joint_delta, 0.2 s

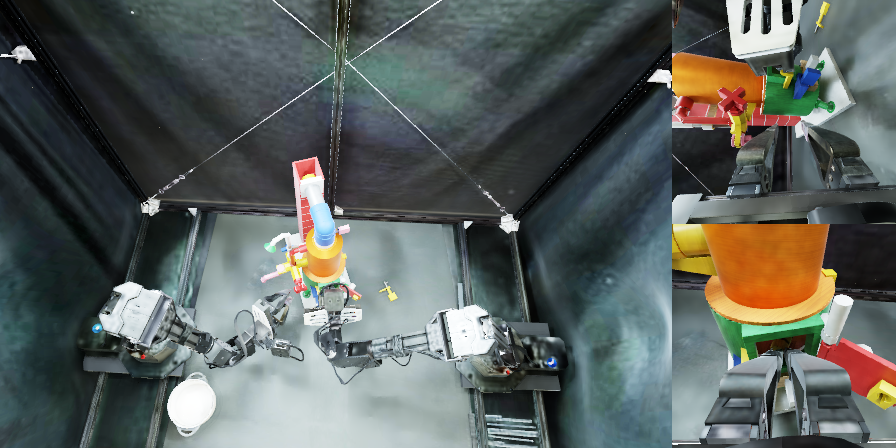R joints 6 29 7 -71 75 125, 143 -6 114, 91 12 -40, 12 -99 -1, 0. L joints -13 13 55 111 70 -83, 116 105 115, 75 -63 -18, -29 -7 -96, 32. Camera -207 7 1226, 44 -2 -90, 4 -100 4

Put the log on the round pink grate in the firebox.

R488492508493493503500 L500500500500500500501
